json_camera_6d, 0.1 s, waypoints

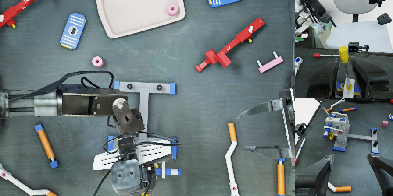R 204 72 687, -91 17 37, -16 -99 4, 58. L -6 196 672, 21 89 41, -98 21 6, 15. Camera 871, 2 -3 -100
{"right": {"position": [0.204, 0.072, 0.687], "rotation": [-0.370, 0.022, -0.929, -0.163, -0.986, 0.042], "gripper": 0.058}, "left": {"position": [-0.006, 0.196, 0.672], "rotation": [0.032, 0.409, -0.912, -0.976, 0.208, 0.059], "gripper": 0.015}}

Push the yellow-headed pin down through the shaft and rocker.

{"right": {"position": [0.205, 0.073, 0.688], "rotation": [-0.365, 0.018, -0.931, -0.168, -0.985, 0.046], "gripper": 0.059}, "left": {"position": [-0.007, 0.191, 0.669], "rotation": [0.028, 0.384, -0.923, -0.976, 0.211, 0.059], "gripper": 0.000}}
